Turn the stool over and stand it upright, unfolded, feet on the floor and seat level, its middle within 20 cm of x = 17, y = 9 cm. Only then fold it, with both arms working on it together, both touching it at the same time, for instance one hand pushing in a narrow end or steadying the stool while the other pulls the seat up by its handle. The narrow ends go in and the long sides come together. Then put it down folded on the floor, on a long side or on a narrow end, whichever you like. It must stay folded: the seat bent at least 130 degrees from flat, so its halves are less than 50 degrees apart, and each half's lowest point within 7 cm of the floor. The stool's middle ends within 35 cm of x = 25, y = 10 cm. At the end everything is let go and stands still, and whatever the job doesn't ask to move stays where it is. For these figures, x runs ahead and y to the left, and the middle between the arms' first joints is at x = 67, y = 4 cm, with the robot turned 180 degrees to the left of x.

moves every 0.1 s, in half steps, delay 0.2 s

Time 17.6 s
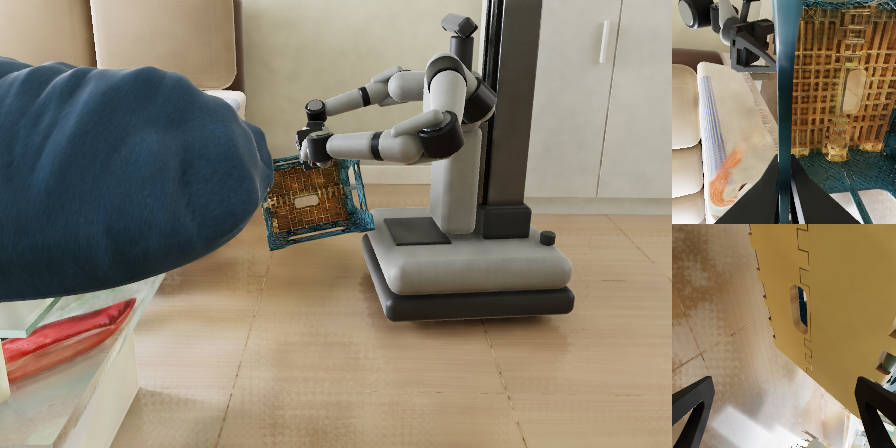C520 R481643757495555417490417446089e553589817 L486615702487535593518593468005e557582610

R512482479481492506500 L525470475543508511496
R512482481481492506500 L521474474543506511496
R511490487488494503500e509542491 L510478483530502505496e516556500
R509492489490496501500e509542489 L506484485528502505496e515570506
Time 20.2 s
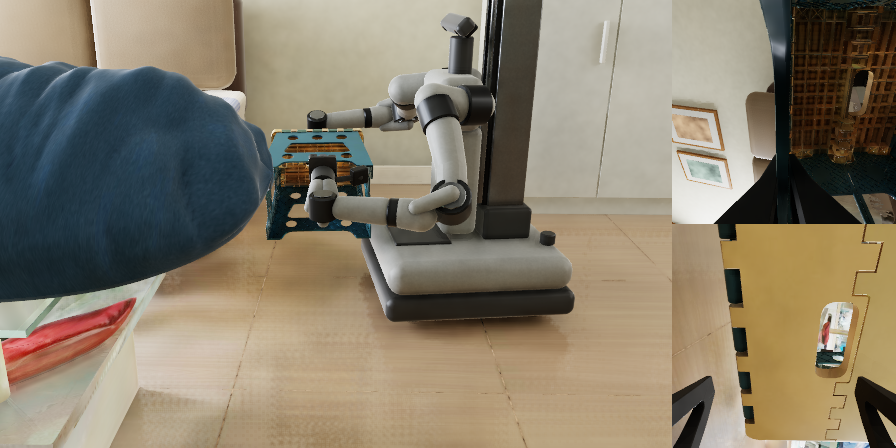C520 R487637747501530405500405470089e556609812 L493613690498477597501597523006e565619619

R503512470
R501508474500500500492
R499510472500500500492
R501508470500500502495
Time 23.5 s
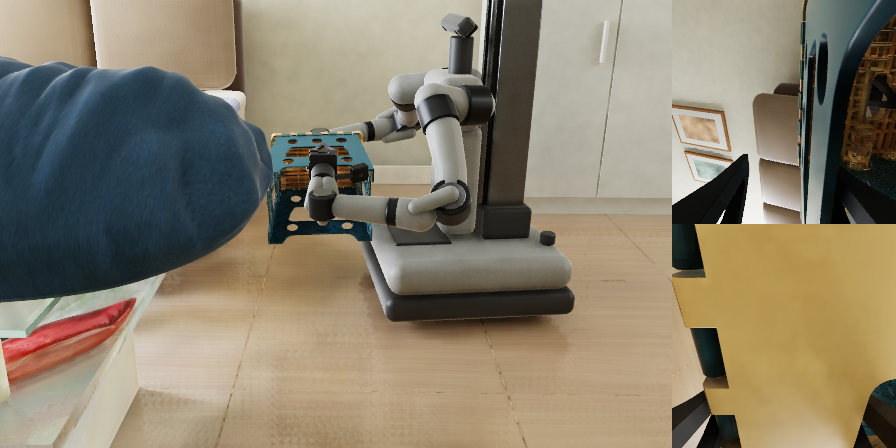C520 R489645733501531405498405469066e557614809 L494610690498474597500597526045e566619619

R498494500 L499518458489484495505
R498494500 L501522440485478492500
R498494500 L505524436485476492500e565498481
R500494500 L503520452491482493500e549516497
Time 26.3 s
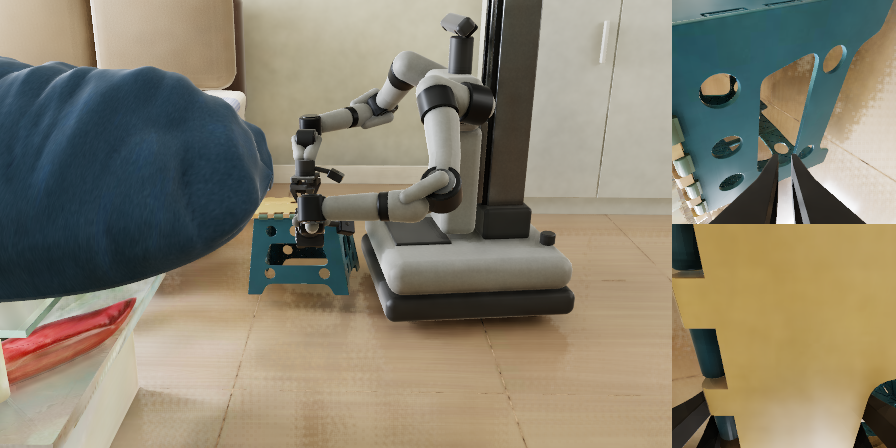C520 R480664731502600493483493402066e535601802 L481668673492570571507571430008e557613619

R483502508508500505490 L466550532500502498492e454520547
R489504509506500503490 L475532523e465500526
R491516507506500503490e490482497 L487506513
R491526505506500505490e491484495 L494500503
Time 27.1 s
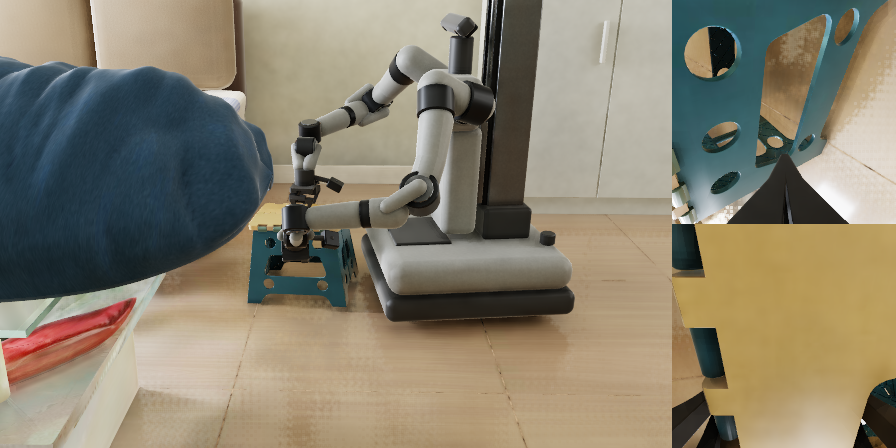C520 R479669730500600499483499402066e532597800 L475677680494570571507571430000e548617627

R501520510506500499514e496494498 L499500494
R501516510506500499508e494490497
R499502512506500501512
R500496514506502501505
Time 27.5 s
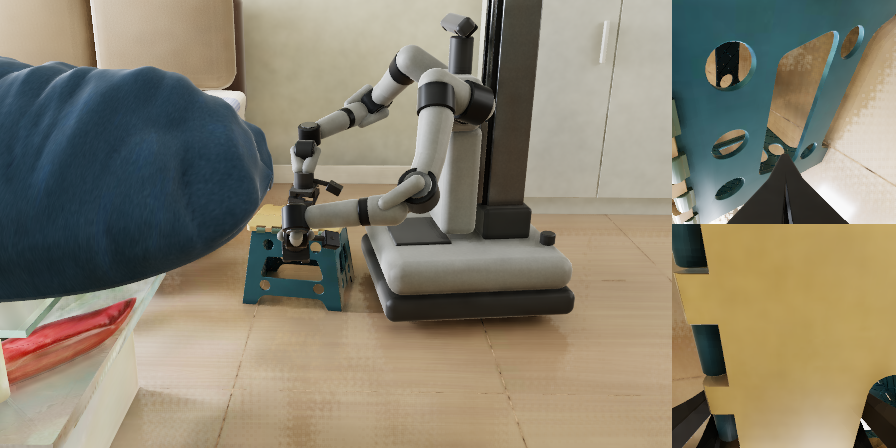C520 R479671730500600498483498401073e531597799 L475677679494571570507571429000e548615626

R502496514506502501500 Le495482493
R502498516508502499500 Le495480493
R502506518508502499500 L498496498
R502504518508502499506e498484502 L496498498
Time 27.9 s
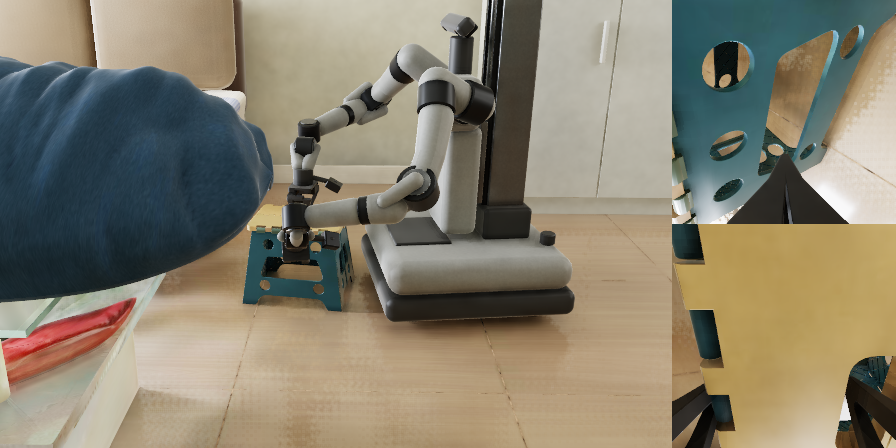C520 R478668729500600497483497401077e530595799 L476678679495571570507570429000e547614626

R504502519508502499506e498480502
R500496518508500501500
R498504522508502501500
R502510520506502499500
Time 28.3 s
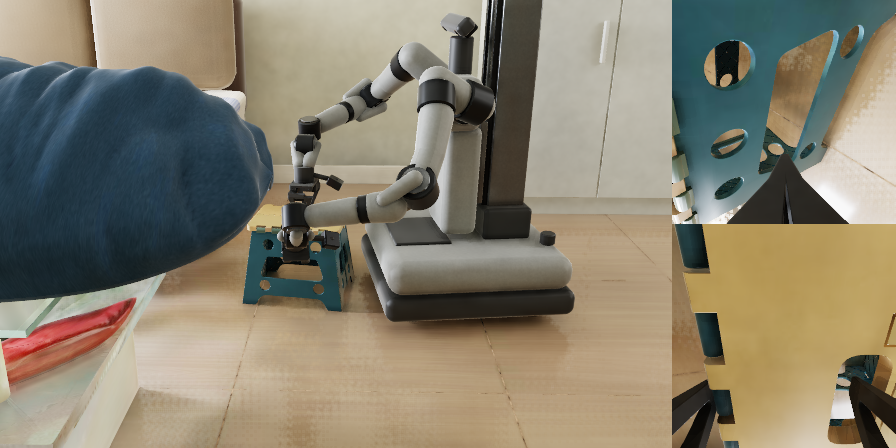C520 R478666729499600498483498401082e530593800 L475677679494571570507571430000e547613626

R502512518506502499500
R502514518508502499500
R502514516508502499500
R502512516508500499500
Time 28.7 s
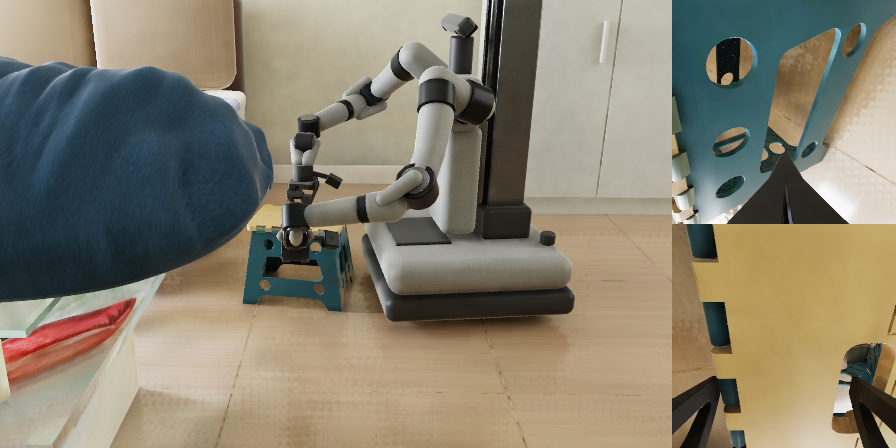C520 R478665729500600497483497401082e530592800 L475677679494571571507571430000e547613625

R503510512
R501508510
R501506506
R502504504
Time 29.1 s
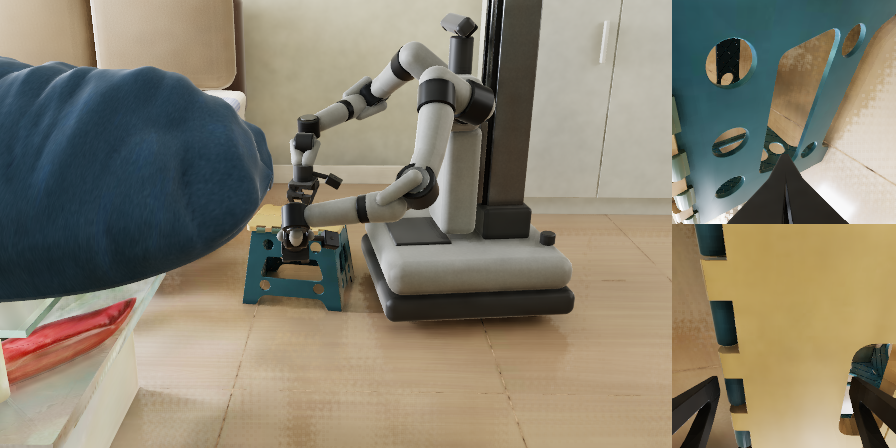C520 R478666730500600500483500401082e530592800 L475677679494571571507571430000e547613625

hold
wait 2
R502500496500500500494 L503494512
R503500490500500500494 L506490523
R503500492500500500460 L508492537
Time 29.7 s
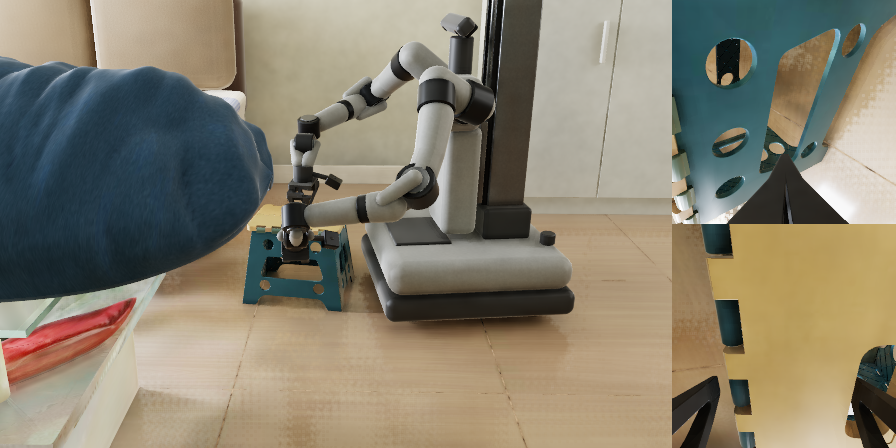C520 R478666731500600501483501401080e530592800 L475678679493571570508571430000e547613625

R501500494498500500463 L505492545
R500500496498500500460 L507496543
R500498496498500500460 L506496539
R500498496498500502460e496486500 L506496535
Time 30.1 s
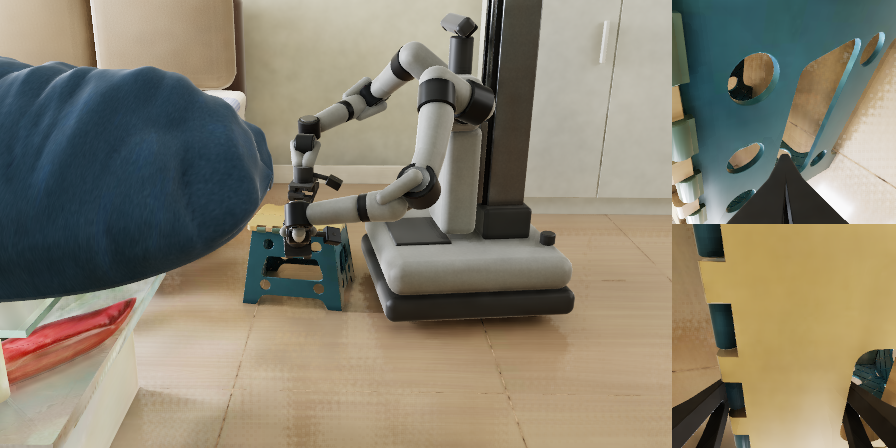C520 R479667731500600501483501401067e530592799 L476677686493571570508570429000e548612625

R500498496e496484500 L506496533
R503496494488500501490 L503496525
R498492498479502504490 L504496521
R500490500469502505490 L506496523
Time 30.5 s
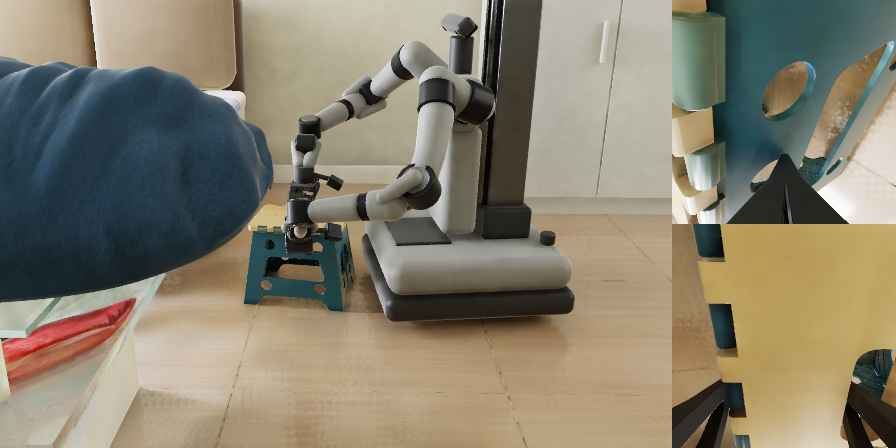C520 R479666730499600499484499401067e531590801 L476676690493572569507570429000e548613625

R502488502463500506490 L509498525
R502488502461500506490 L511498531
R504488502461500506490 L510498535
R502488504461500506490 L512498540
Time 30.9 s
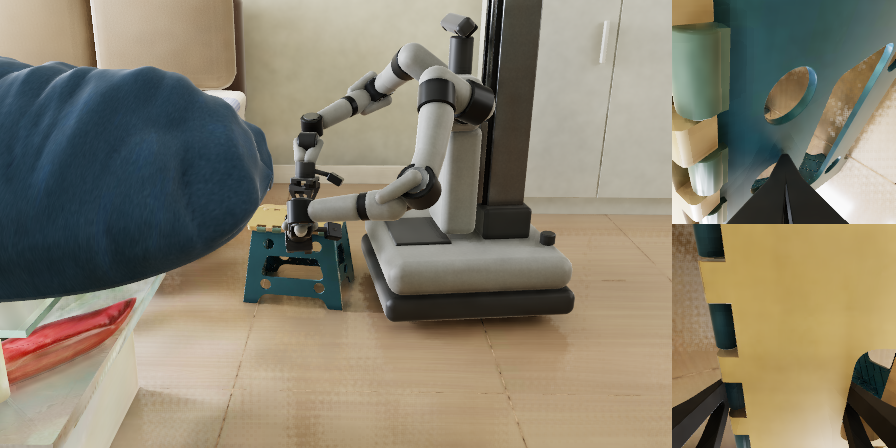C520 R479664730495596472483471406067e536588806 L477676692492572569507569428000e548613626

R504488504461500508490 L511498544
R503488506461500508490 L513498550
R503488506461500506490 L514498552
R503488506461500506490 L516496558
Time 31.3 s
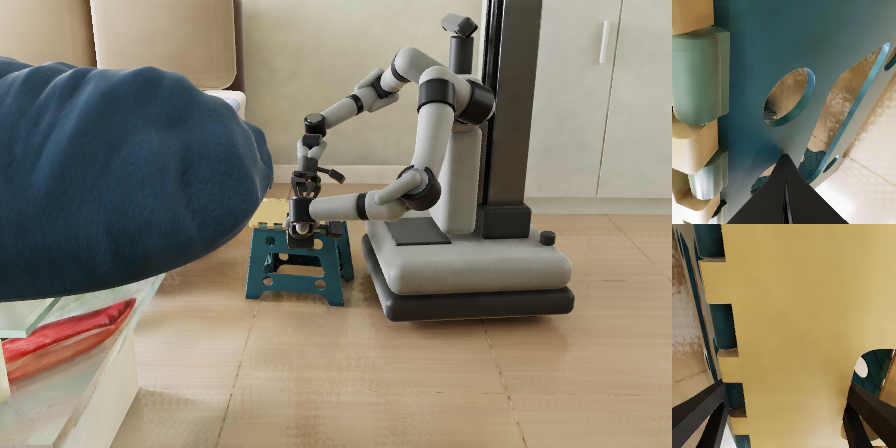C520 R479662731490585449485448416067e541587810 L477676697492572569507569428000e548614627

R503488506461500506490 L515496560
R503490508461500506490 L515496564
R503490508461500506490 L515494566
R503490508461500506490 L517494568
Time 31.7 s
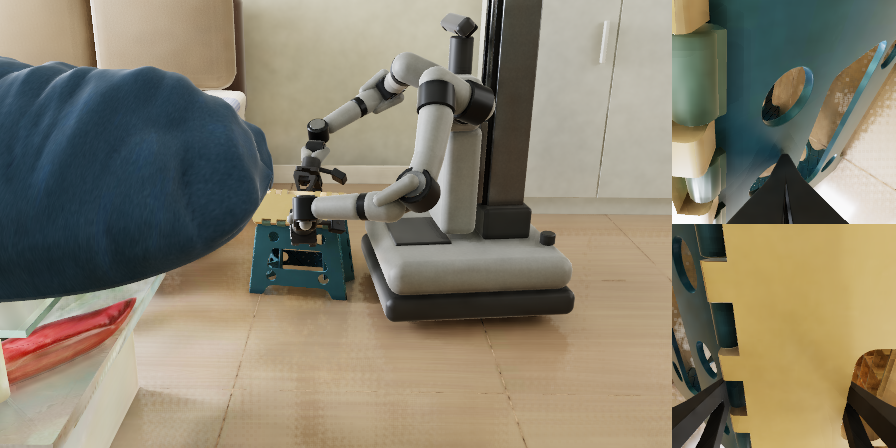C520 R479660732487568428489427433067e544589812 L479677706492572569507569428000e547616629

R505492509461500506490 L516494570e503530527
R504494502475500503490 L511494547e504524521
R502494498479500504490e514536500 L511494542
R500494500479500504490e516546498 L509494541
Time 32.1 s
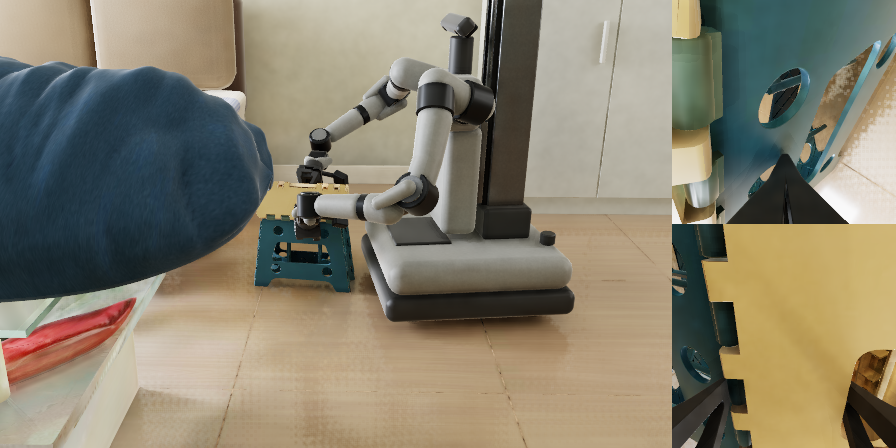C520 R479659735484549414492413452067e547594812 L481677717493572569507569428000e547619632

R504496498477500504490 L509492545
R504498496482500502490 L508494537
R502496498486498502490 L509494531
R502498498488498501490e517542492 L509494529
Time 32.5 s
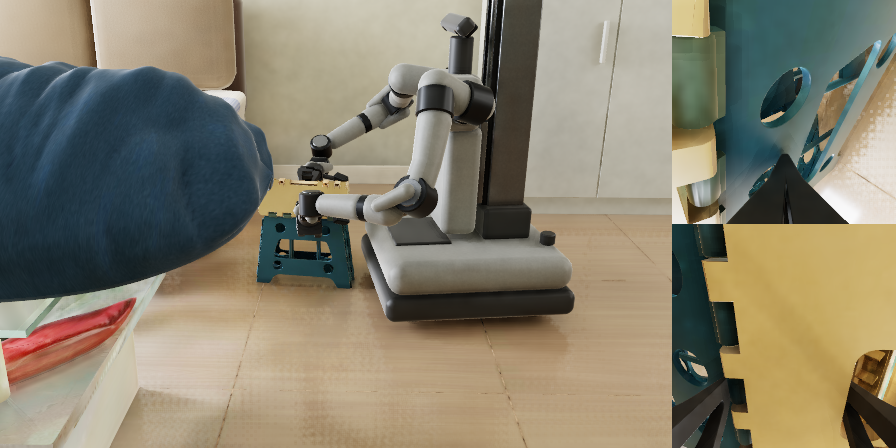C520 R479658735483537409494407463067e550601812 L482677722493572569508570429000e547622635

R502496496490498501490e521548490 L507494527
R503498494490500501490 L507494525
R505498494490500501490 L509494525
R502496496490500503490 L509494525
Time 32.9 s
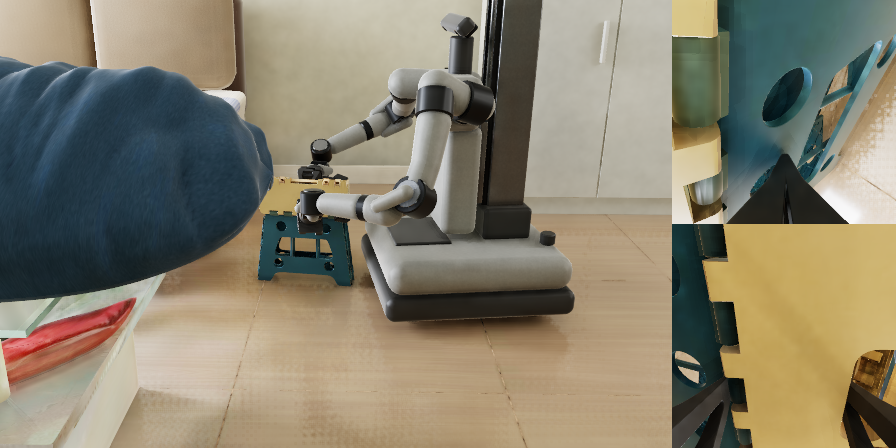C520 R479658736483532407495405469067e552608810 L482677725493572570508570429000e547623636

R502498496492498501490e518540486 L508496521
R502498496e515536488 L506494515
R501498492 L505496511
R501498494 L503496508
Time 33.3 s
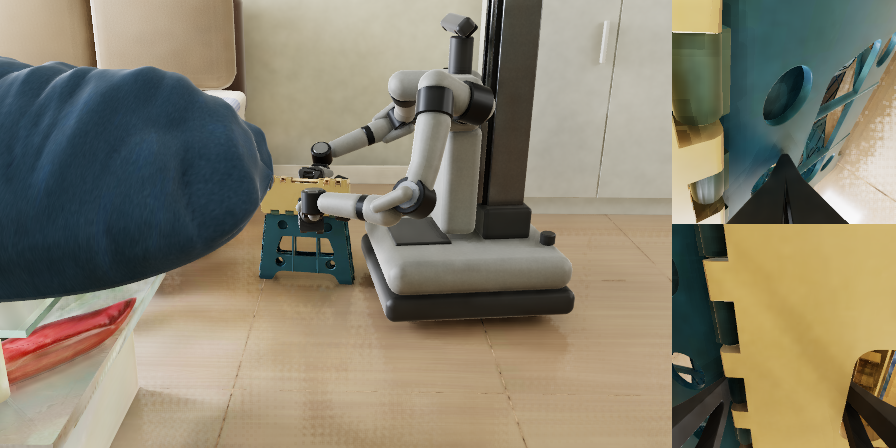C520 R480658736483527405496404473067e554612809 L483676728493571570508570429000e546623637

R501498494 L503496508
R500498496 L503496508
R500498496 L503496508
L503496508
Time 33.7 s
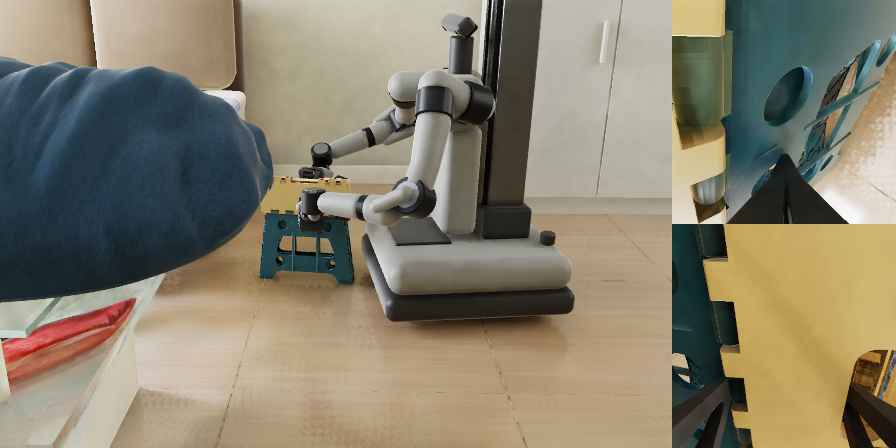C520 R480658736483527405496404474067e554613808 L483676727493571570507570429000e547622635

L503496508
R502500496 L506490479
R502500496 L508486451
L508486428
Re518534486 L502490450
R498498482508500499490e516536484 L505484458500500500500
R494500465514502498490 L507476455
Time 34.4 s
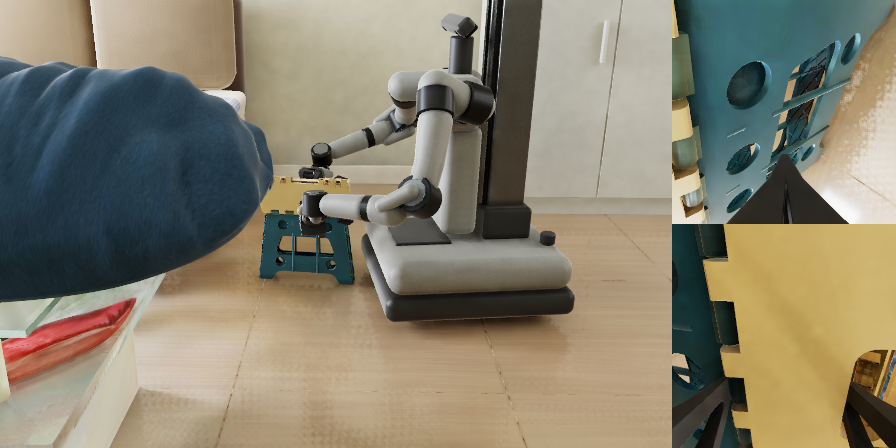C520 R480658735484528405496404472067e554615807 L485676716494572569508569428000e550619630

R493502457521500496490 L506476432500498502500
R491504459525500497490 L506480426498496502500
R491504459525500497490 L512478431
R494504479516500498490 L509486459
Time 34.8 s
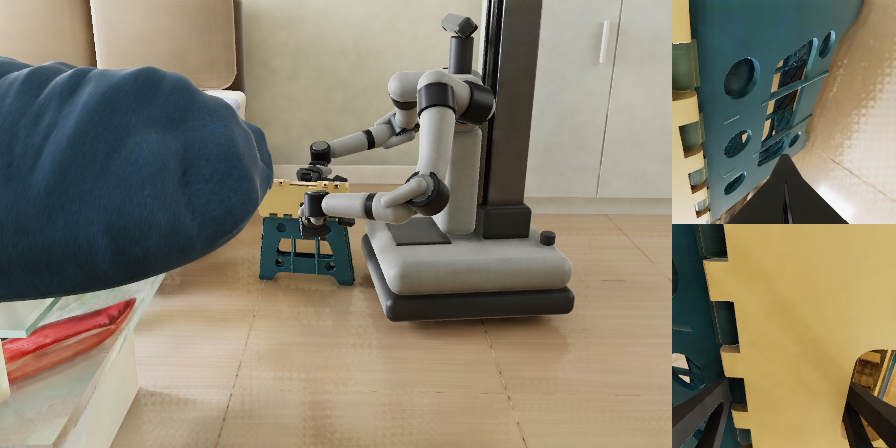C520 R478658726485539409494408462067e554616806 L485673705492572568509569428000e553615624

R493506477516500498490 L509484459498498500500e521488478
R488506462523502496490 L512476449498496500500
R489512454529502495490 L514480429496496498500
R487514454528500497490 L520486430494496495500
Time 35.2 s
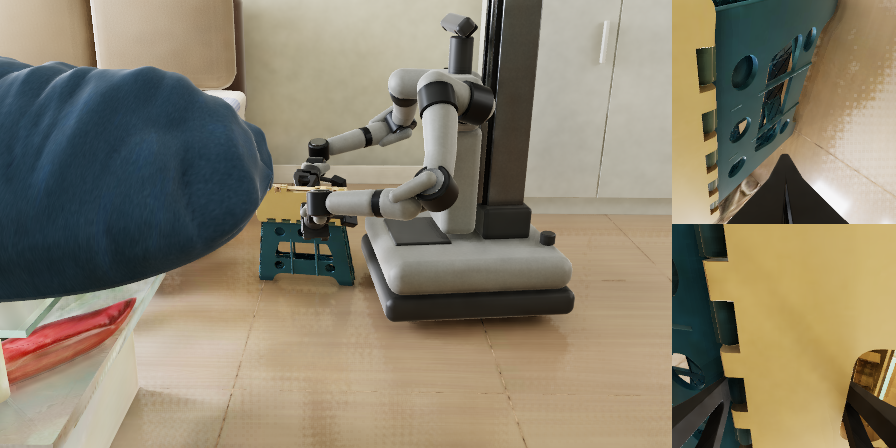C520 R477658717486552416491415448067e549615805 L486669692489574567511568427000e558609617

R485516452529500495490 L519478436496494498500
R487516458527500497490 L514476443498494500500
R485520458527500497490 L515480439496492500500
R481522452529502495490 L519478440496492500500
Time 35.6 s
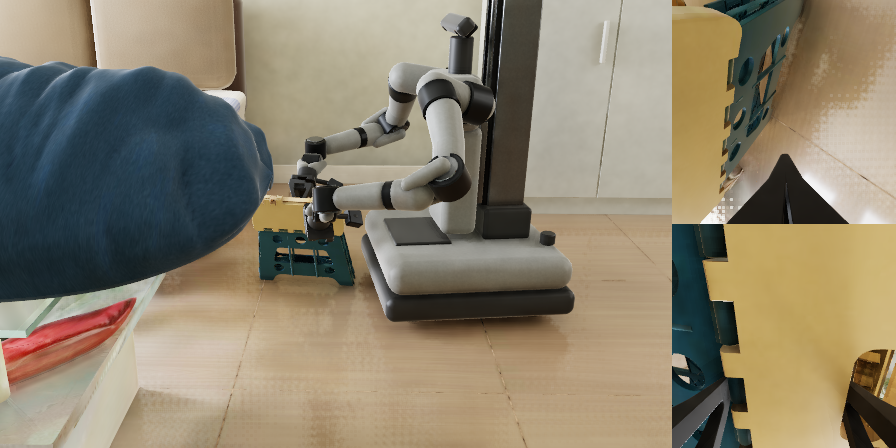C520 R476661707487566426489425435067e544616800 L489666680488576564514565425000e563601611

R482520462525502497490 L516480451496494500500
R484524464527500497490 L516480449494492499500
R483532456532500498490 L520476446496492498500
R485524468524500499490 L513480459496494500500e522466486
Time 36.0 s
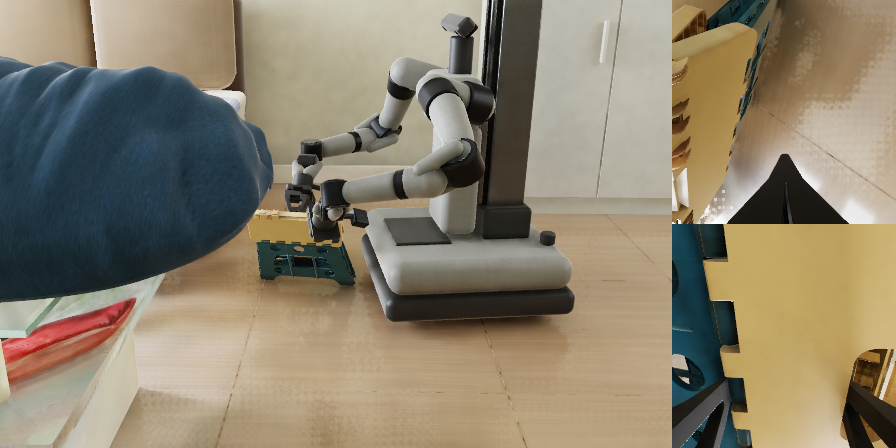C520 R475666698490579439487438422067e537618793 L492663669485578560519562424000e568592607

R489528477522498498490 L512484461494492499500
R491540475530496497490 L524480462496492498500
R494556477539494496490 L526480447492490495500
R498556484537492496490 L522480450492490497500
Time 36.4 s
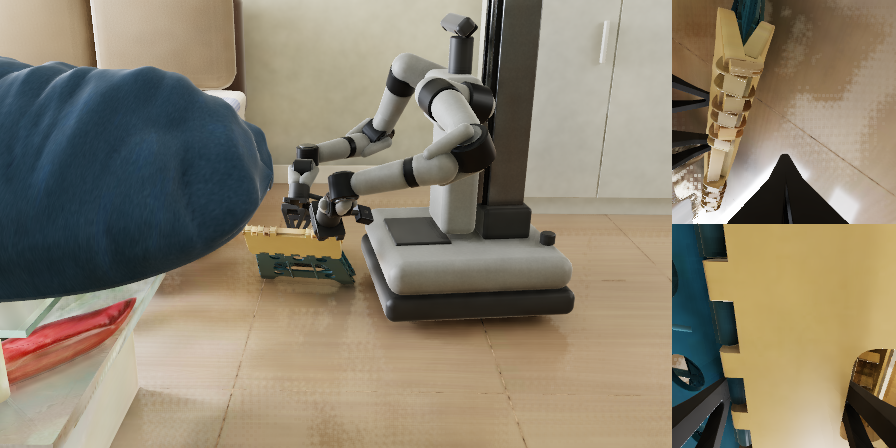C520 R475675690494591459488459410067e530620781 L495658657481581555525558423000e572581604

R499560494537492496490 L518478462494492499500
R500562498536492498490 L520480468496492498500
R504562500534490498490 L517482476496494498500
R506560501534488500490 L514484479496494500500
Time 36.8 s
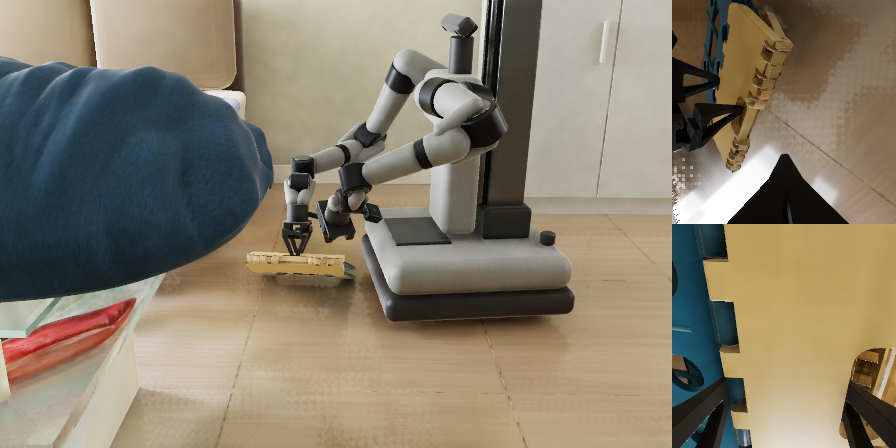C520 R476687689498598482493482402067e525620770 L498655649479584550531555422000e575571603

R506554503530490499490 L511488489
R504548502526492501490 L509492495
R498536500520494500490 L504494502
R496530502516494500490 L503496506
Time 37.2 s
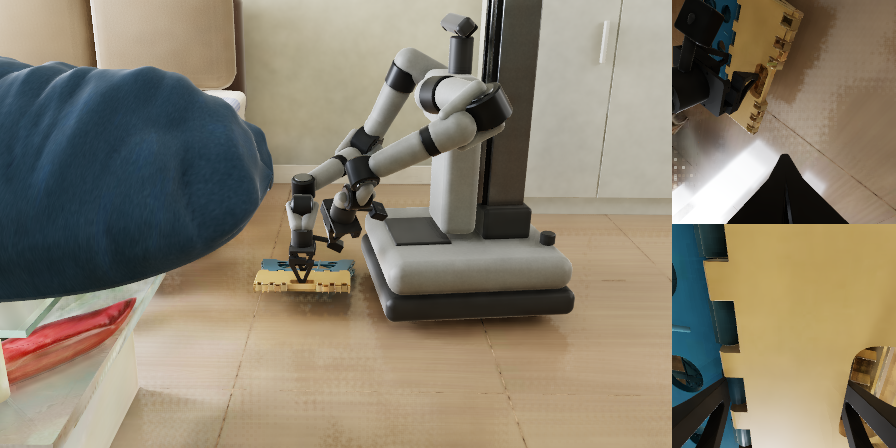C520 R480701691500600506500506400067e523621760 L500653645477585548533553422000e577565604

R496518498510496499490 L501498508
R496512496508498501490 L503498508
R496508496e490488483 L503498506
R496504498504500500490e489486487 L503498508
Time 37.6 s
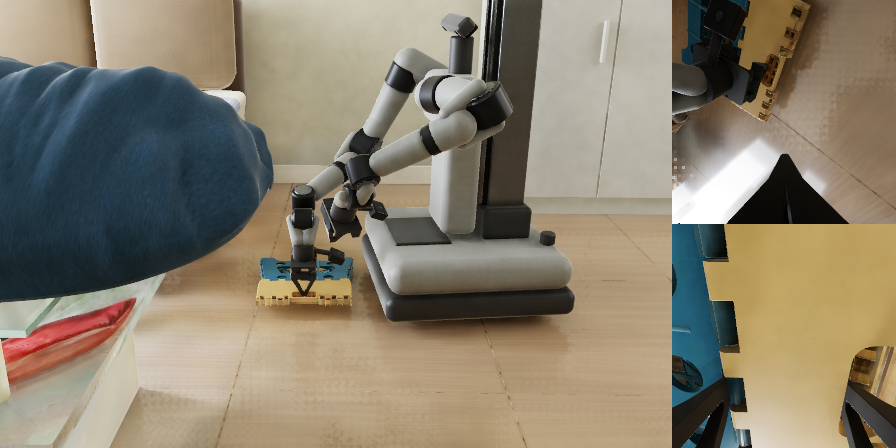C520 R480707692500599517503517401067e522621754 L500653645477585548533553422000e577564604

R491494495500502500514 L501498506
R492496497500502500512 L501500506
R492494497498502500512
R496496498
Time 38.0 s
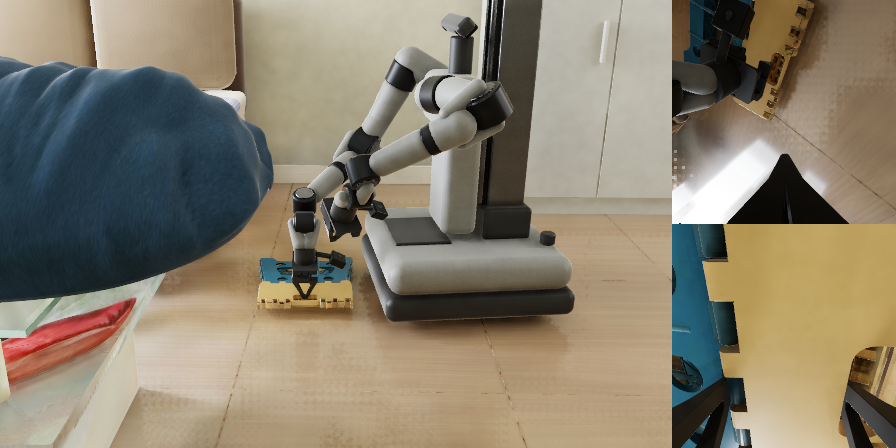C520 R481708692498598518504518402076e521620752 L500653645477585548533553422000e577564604

R496496500
R496498502
R496498502
R498482498
R500468496
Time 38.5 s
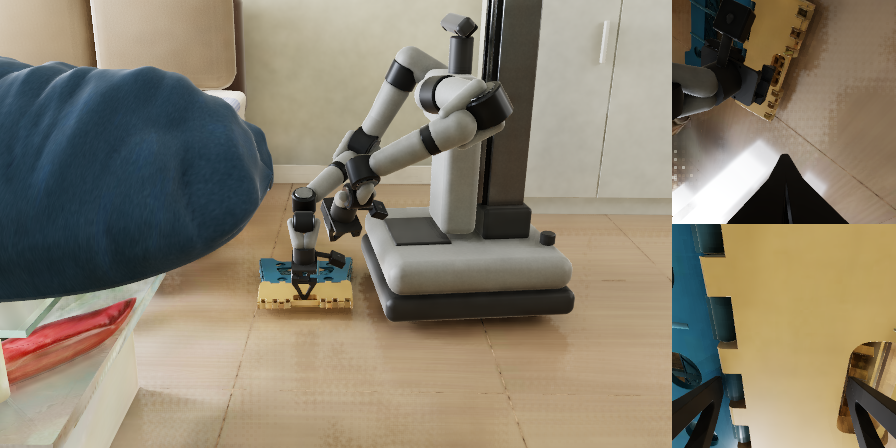C520 R480708691498598518503518402078e521619752 L500653645477585548533553422000e577564604

R504446500
R506440515
R508448519e484464538
R509464525e482458534
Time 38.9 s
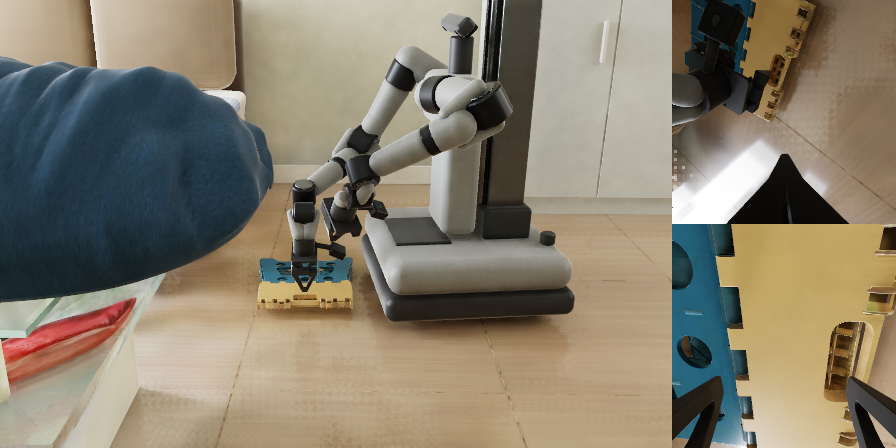C520 R481698690499599516504516401078e520617756 L500653645477585548533553422000e577564604

R503468527
R501474524
R508484521
R508488517e487464513
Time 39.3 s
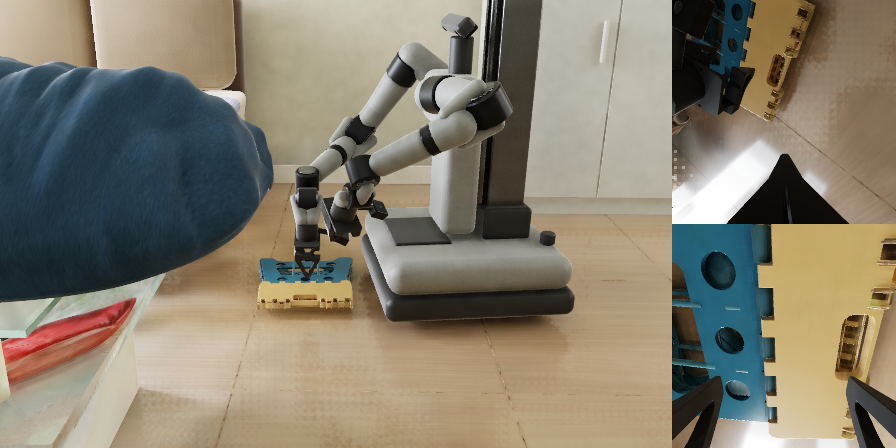C520 R483691694499599516503516401078e518611763 L500653645477585548533553422000e577564604

R504488515e483458508
R495484511
R494486513
R505490511
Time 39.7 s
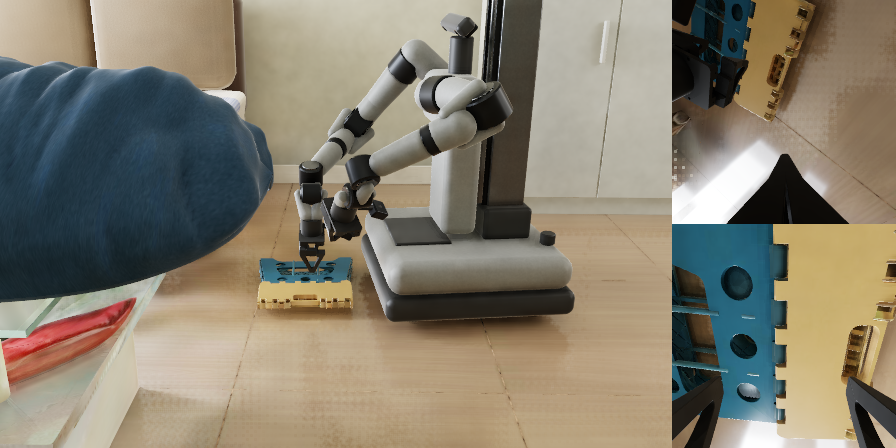C520 R484688696498598517503517402078e517607766 L500653645477585548533553422000e577564604

R507492509e490470503
R503494506e490472499
R494494503
R492498503
